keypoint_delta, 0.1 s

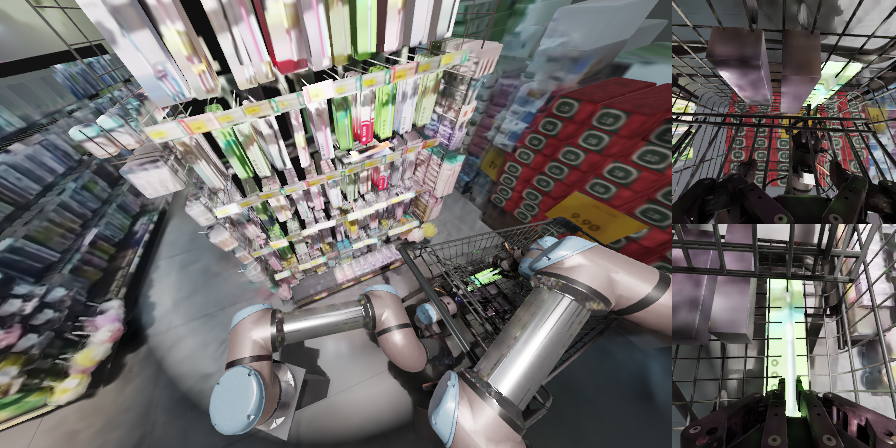R 709 1039 435, -18 98 9, -30 -14 94, 14. L 550 943 309, 94 8 32, -32 0 95, 88. Camera 1564, -10 77 63, 99 13 0

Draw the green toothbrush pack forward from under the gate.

R503501499505502484494497516 L500500500
